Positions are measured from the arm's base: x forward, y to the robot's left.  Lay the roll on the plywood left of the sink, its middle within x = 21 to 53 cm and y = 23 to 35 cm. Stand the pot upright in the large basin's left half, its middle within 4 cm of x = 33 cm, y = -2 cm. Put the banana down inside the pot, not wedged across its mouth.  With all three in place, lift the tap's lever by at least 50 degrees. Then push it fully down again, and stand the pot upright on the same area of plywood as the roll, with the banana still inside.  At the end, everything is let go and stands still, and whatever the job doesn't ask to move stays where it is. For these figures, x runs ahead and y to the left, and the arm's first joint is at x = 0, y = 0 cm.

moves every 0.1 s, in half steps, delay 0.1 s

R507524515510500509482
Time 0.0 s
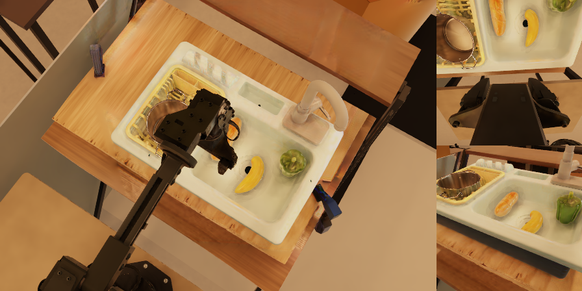C573 R492662298497599487418505557056

R510550528518500520482
R514566531520502526489
R519572529519504527500
R513554518512504521500
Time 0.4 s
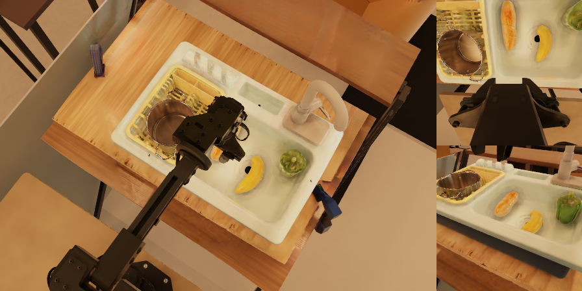C573 R495671306484599504417485554038

R511550519513502518500
R510548522517502519500
R509548520513502520500
R506532508506502513500
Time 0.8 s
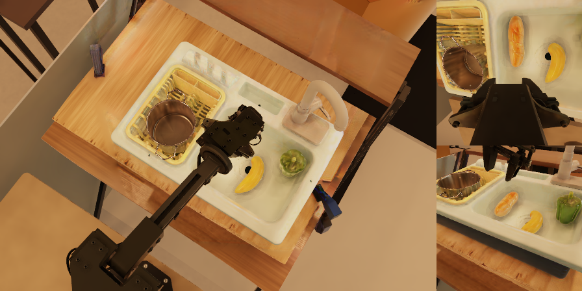C573 R497680310474595515420470551038

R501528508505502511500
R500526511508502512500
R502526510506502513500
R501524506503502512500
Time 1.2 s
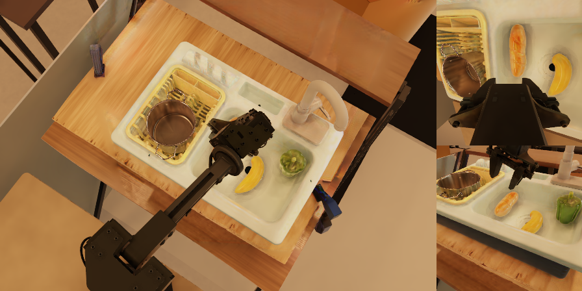C573 R499684313469593520421463549038

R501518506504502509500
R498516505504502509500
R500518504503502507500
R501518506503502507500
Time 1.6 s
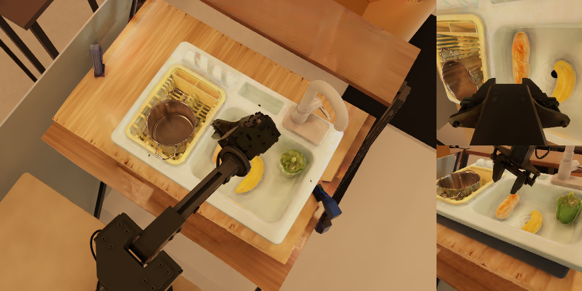C573 R500687314465591523423458548038

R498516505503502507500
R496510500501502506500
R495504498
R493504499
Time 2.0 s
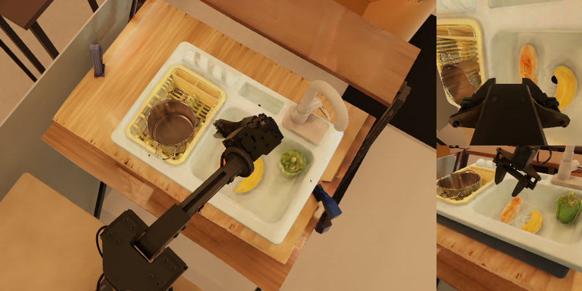C573 R500688315464590525424456548038

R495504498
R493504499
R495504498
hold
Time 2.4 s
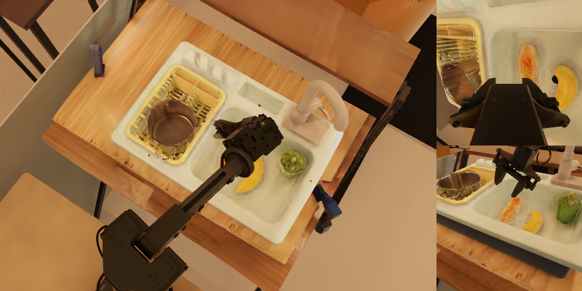C573 R500688315463590525424456548038

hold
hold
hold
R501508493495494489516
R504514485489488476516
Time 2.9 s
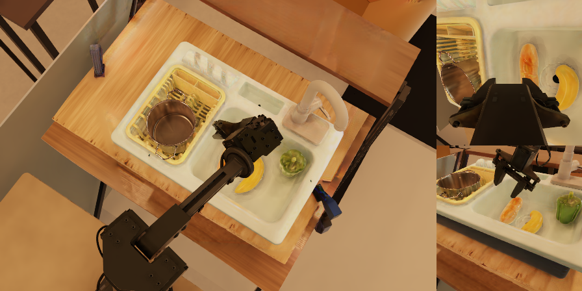C573 R500689314463590525424456548044

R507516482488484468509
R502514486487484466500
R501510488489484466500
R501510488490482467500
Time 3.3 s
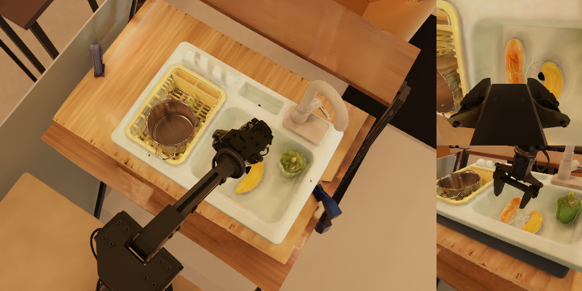C573 R502694310481597513413477544053

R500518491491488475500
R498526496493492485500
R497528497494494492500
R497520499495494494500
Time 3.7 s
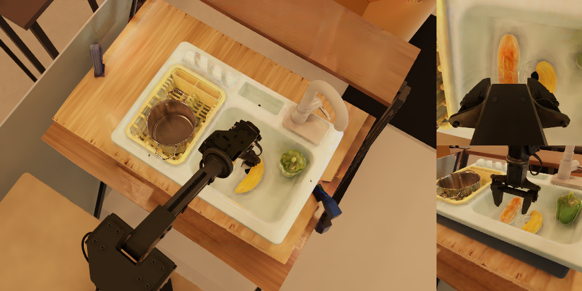C573 R502697309491599509409489540053

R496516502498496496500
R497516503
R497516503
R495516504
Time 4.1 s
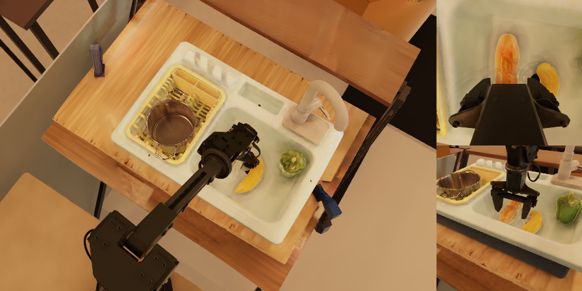C573 R502701309493599508409490540053

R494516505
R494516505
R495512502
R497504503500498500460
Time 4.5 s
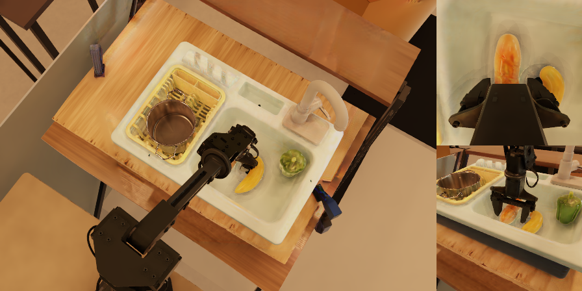C573 R502704309493599507409491539053

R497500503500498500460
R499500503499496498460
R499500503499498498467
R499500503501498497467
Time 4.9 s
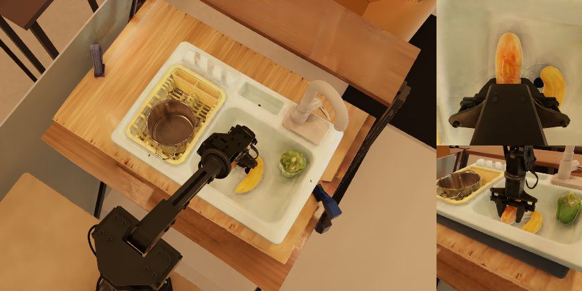C573 R502704309493599507409490539033

R499500503499498498467
hold
hold
hold
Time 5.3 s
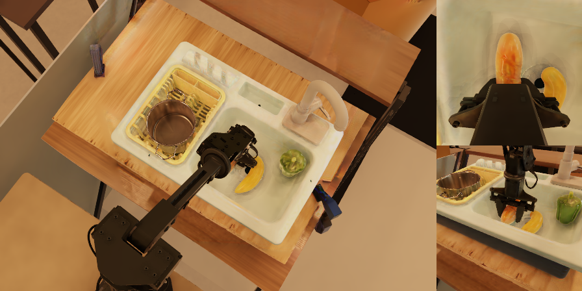C573 R501704309493599508408491539033

hold
R500470500
R502442499
R505406502
R508382503505500496490
R486388524506502495490
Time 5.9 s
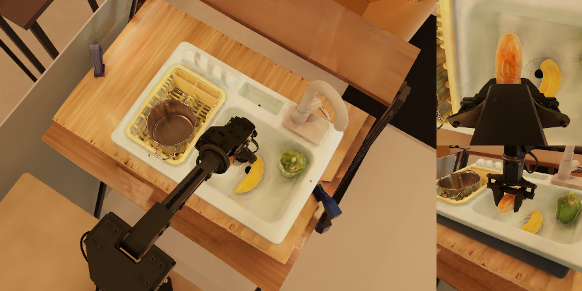C573 R500690309490599505408489538033

R463406540505504496490
R444446551
R440476551502498495490
R441492548501500497490
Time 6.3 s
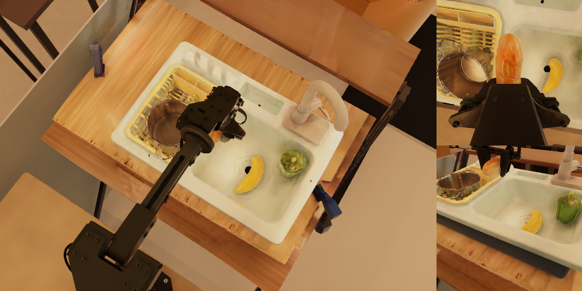C573 R491678318492599507410490542033

R463492530
R463496530499500498490
R456496539499506498490
R444498547
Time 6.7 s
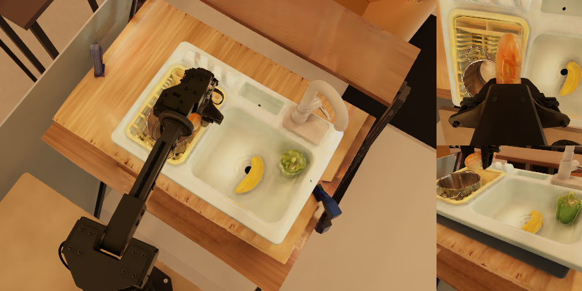C573 R483678325493599508411490544033

R461500531
R463500530499500498490
R458498538
R445498549502502499490
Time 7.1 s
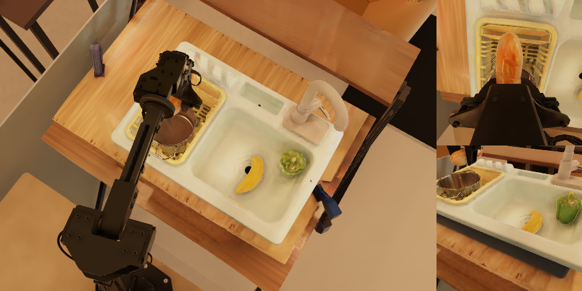C573 R474678332493599508411490545033

R461500531
R463500530499500498490
R458496538499504498490
R446498550
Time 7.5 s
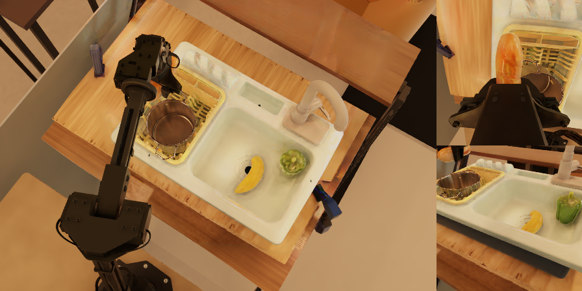C573 R465677340493599508413490547033

R461500531
R464502532499502498490
R458498538499506498490
R447500548502504499490
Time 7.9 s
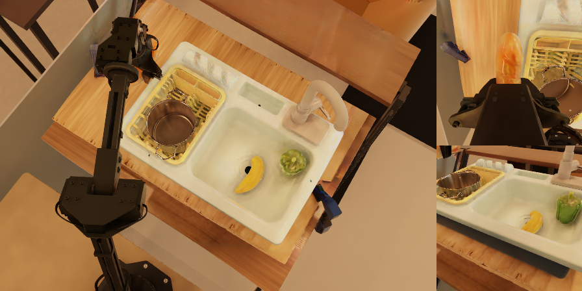C573 R456677347493599508414490549033

R463504530
R469522525
R472538530499504498490
R468544532
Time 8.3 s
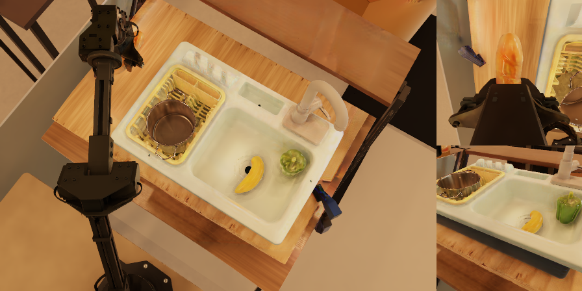C573 R449681353493599508414490551033

R480558518
R495566509
R508572499
R508548499
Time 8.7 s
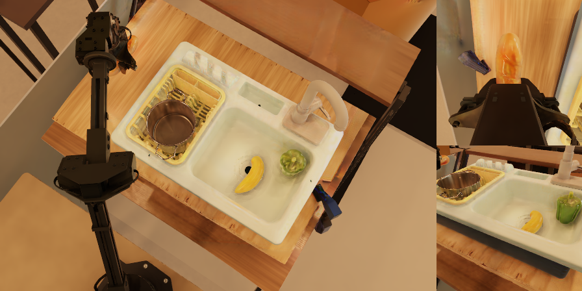C573 R445693356493599509414490550033

R511540500
R509542505
R510546502
R512538501
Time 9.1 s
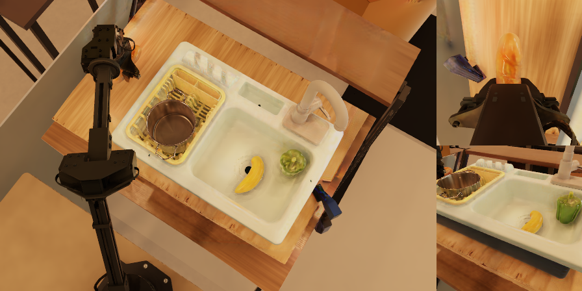C573 R444701356494599508414490550033

R512528501
R512522501
R510518502
R512516501
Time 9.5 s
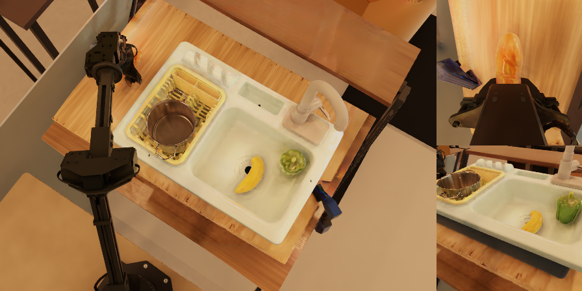C573 R444706357494600508414491550033

R512516501
R509516500
R509516500500504500490
R509510500
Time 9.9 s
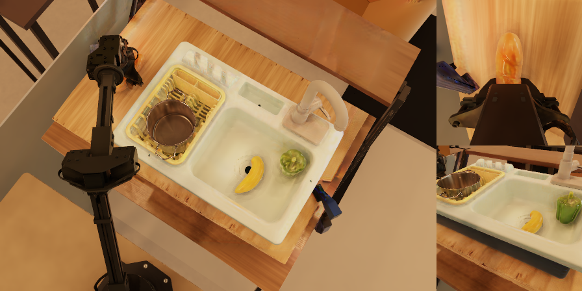C573 R444709357494600508414491551033

R512504501500502500514
R511500500500500500511
R510500502500500500510
R510500502
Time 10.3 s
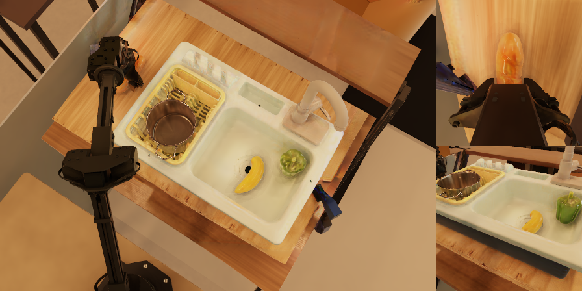C573 R444710357494600507414491551043

R509500500
R506500499
R504498500
R504498500
R504500500
R503498501
R504498500
R503498501
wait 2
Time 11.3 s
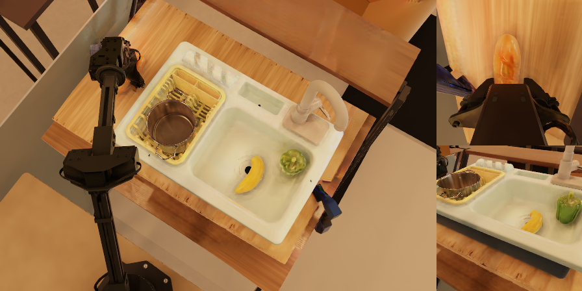C573 R445710357494600507415491551043

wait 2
R500470500
R501440502
R500406504
R501380506
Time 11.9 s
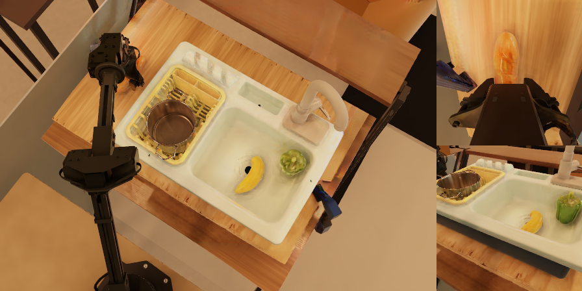C573 R445702356494600504414492551043

R512378497
R523388488
R542426470
R557460461503500497500
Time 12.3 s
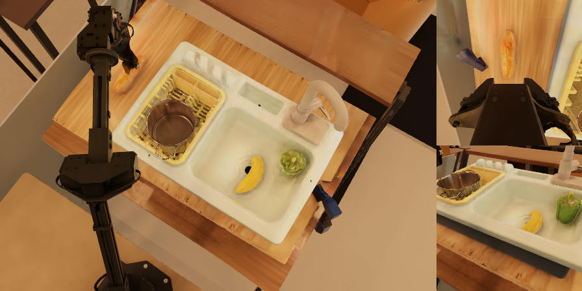C573 R448682353494600506414491551043

R564478452
R565486454499500498500
R567490453
R567492453499500498500
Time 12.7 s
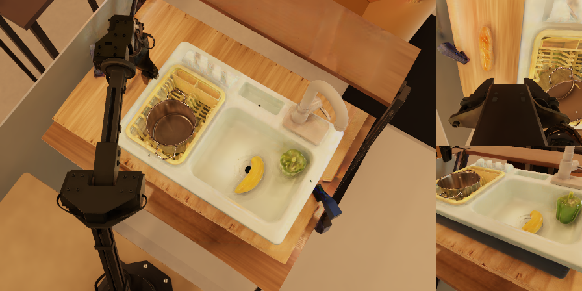C573 R460680344494600504413493550043

R545494469
R543492470
R550494460501498497500
R561494451499500498500
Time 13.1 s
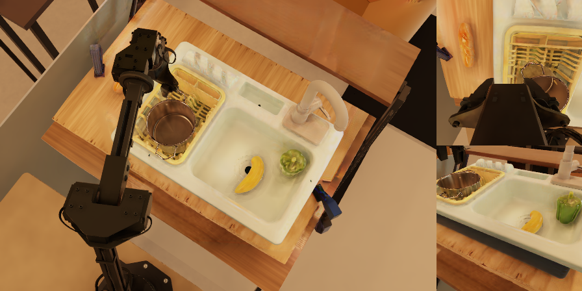C573 R468680337495600502413494548043

R545492469
R545494469499500498500
R550498460
R563498450498500496500
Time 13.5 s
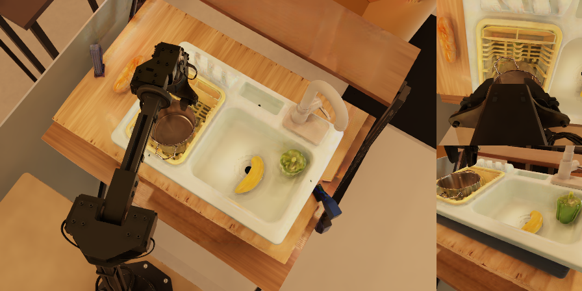C573 R477680330494600501412495547043

R544494467
R545494469
R552498459499498498500
R563498450497500497500
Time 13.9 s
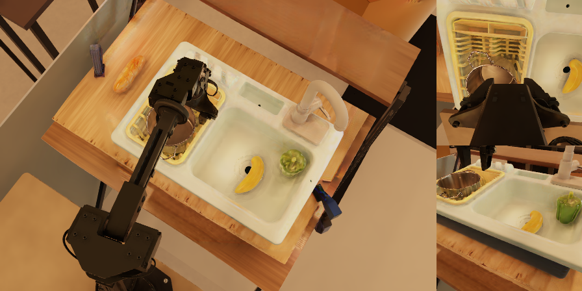C573 R486679323495600500411496546043

R546496466
R542496466
R549498458497498499500
R564498447497500497500
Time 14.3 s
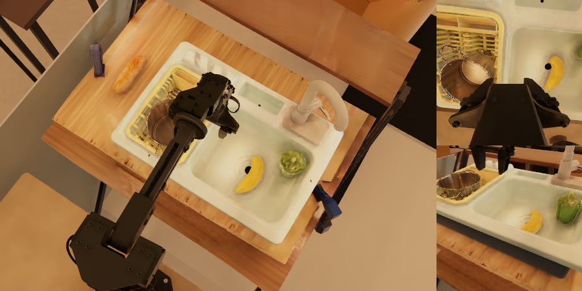C573 R495679316496600500411497545043

R545496464
R544500465
R552502459498498496500
R558504454
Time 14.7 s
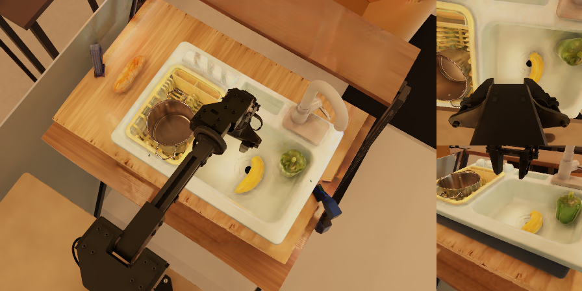C573 R505679309497600498410498544043

R544502465
R528516479499500498500
R518530486
R516532486
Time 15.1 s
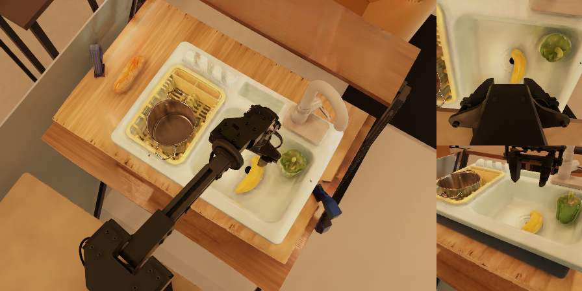C573 R511682304498600499410499545043

R512526488
R510524489
R509522491496500500500
R507520492
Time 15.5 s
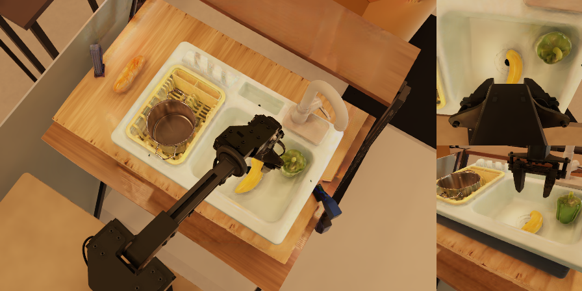C573 R512685303498600498411499545043

R508518494
R507516492
R509516491
R506512495
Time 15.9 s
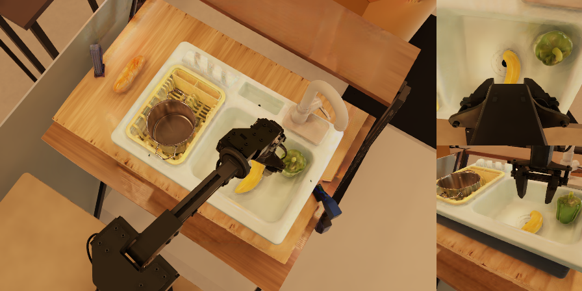C573 R513688302498600498411499545043

R505506496
R503506497
R503504497
R504504498
R503504497
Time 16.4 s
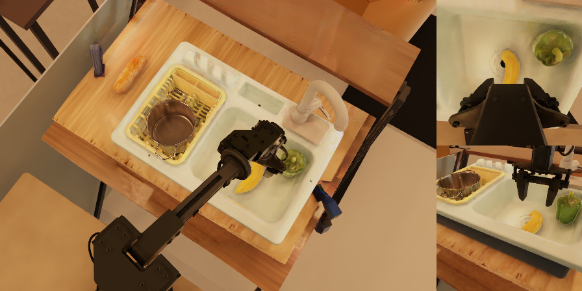C573 R514689302498600498411499545043

hold
hold
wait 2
R502520499
R504540498
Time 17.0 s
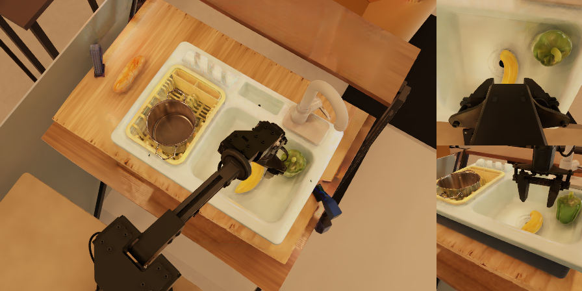C573 R514690302499600498411500545043

R501532497
R498528496
R501528497498498501500
R500530496
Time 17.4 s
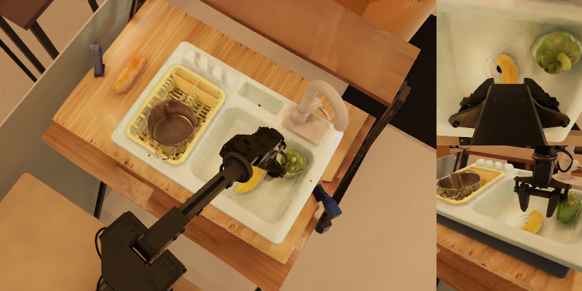C573 R514697301499600497410500544043

R499522498
R497518499
R500516500
R500516500
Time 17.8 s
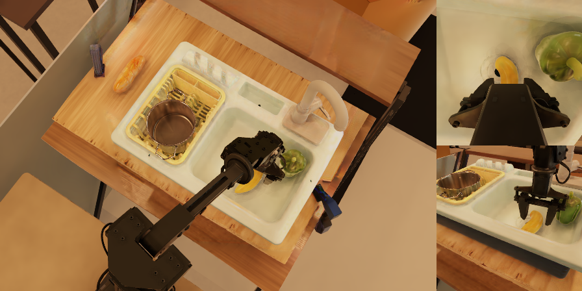C573 R515701301498600497410500544043

R499516498
R499516498
R499512498
R497506499500500500460
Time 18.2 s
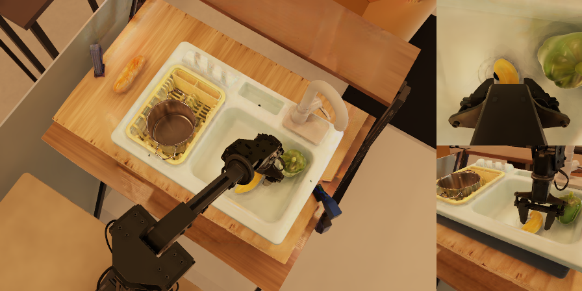C573 R515703301498600497410500544043

R500502500500500500460
R500502500500500500470
R498500501500500500474
R500500500500500500474
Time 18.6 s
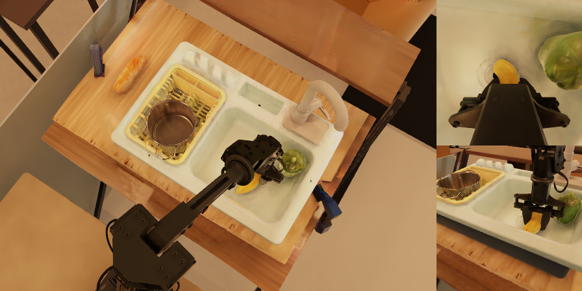C573 R515704301498600497410500544026

R500500500500500500475
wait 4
R499472503
R499442503
R502408504
R503382507505500496490
R491380515511504491490
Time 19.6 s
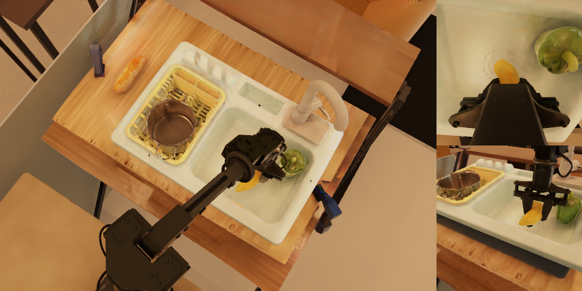C573 R514691300496600495411499545026

R478388523516506486490
R457418532523508479490
R438446543528508474490
R451472528518502486490
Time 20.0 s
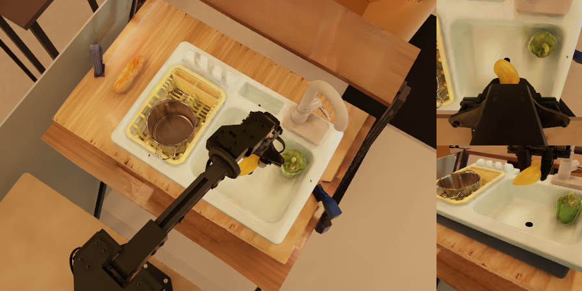C573 R509675305509599507414504552026

R451484527518502486490
R445492533524510480490
R428490539527508477490
R424488541529506476490
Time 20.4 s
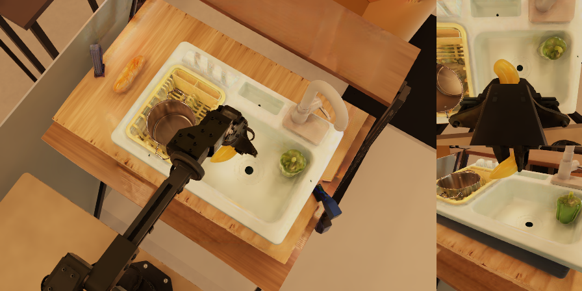C573 R500674310523595519420507559026

R424488541530506478490
R423488539528506479490
R446492526517500488490
R452496524515498489490
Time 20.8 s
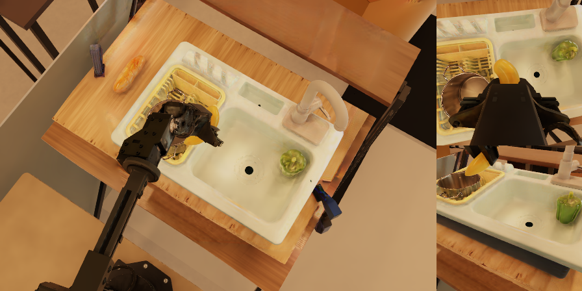C573 R489674317537587532424508565026

R458496523518506486490
R452500524514502487490
R462498517510498493490
R469498514508500494490
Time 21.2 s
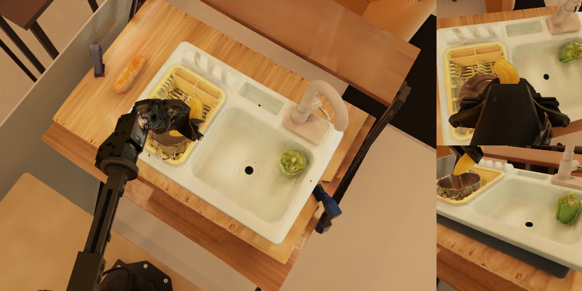C573 R483673321546580538428508569026

R473496512508502494490
R472500510506502495490
R475502509506502495490
R478502510504500494490
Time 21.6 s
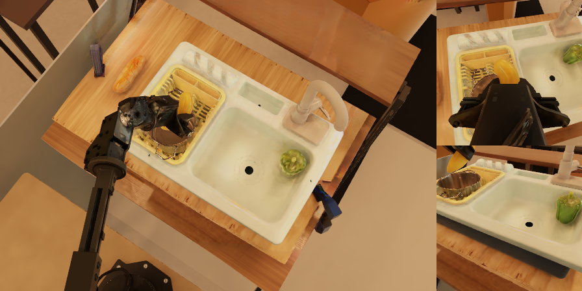C573 R480673323551576541431507572026

R477502508504500494490
R477500508505502496490
R481500506503502497490
R486500504
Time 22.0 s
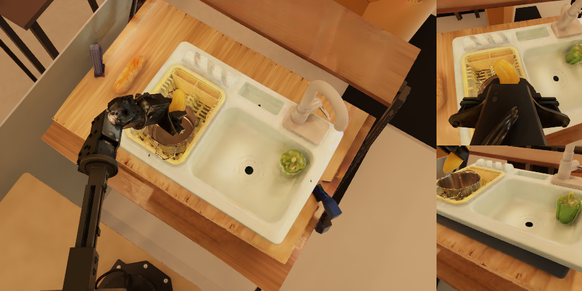C573 R477673324554573543432507573026

R492500501
R494498501
R496498500
R494498501
R496498500
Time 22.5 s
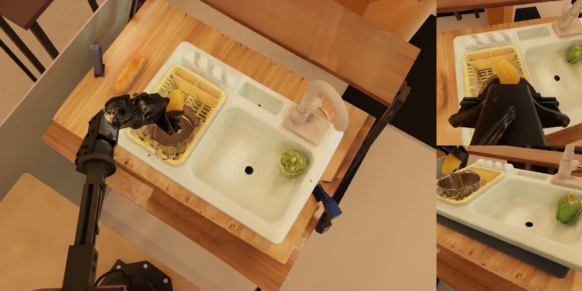C573 R476673324554573543432507573026

R496498500
hold
hold
hold
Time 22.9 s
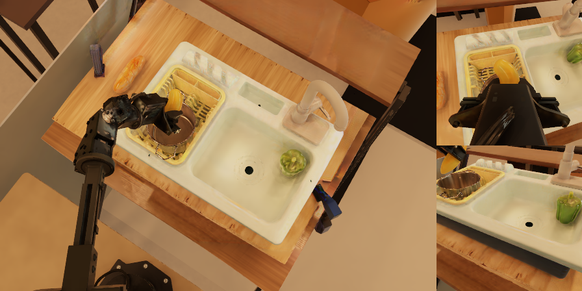C573 R476673324554573543432507573026

hold
R499520503502498499490
R498540505
R498554501
R499550498
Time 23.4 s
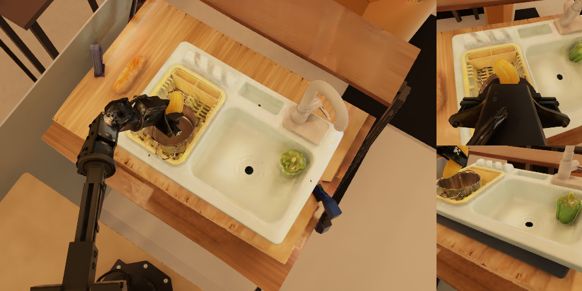C573 R476679325555572543433507574026

R499542498
R500524500
R502522499
R502522499
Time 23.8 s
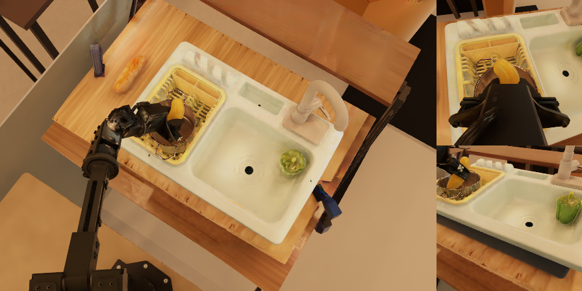C573 R476684325555572543432507573026

R501522497
R502520499
R502520499
R502518499
